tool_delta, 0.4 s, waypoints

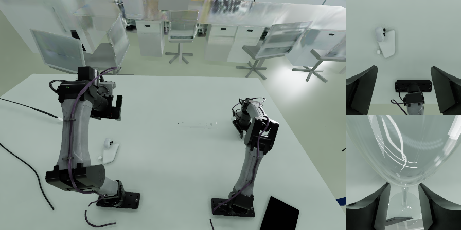R 488 823 490, 19 98 -7, 96 -17 22, 44. L -271 533 402, 3 88 47, 100 1 -8, 87. Camera 848, 2 78 62, 100 -3 0

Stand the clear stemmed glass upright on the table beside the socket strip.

R500504481500507501456
